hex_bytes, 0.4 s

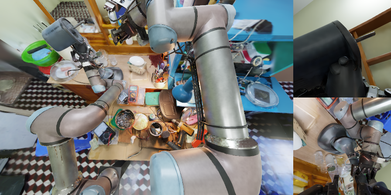R -149 274 438, -67 68 29, -62 -29 -73, 30. L -434 351 532, -31 -55 78, 87 17 46, 62. Camera 790, -1 91 41, 100 2 0

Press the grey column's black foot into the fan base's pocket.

800800800800800800A907C681B827802848811C05
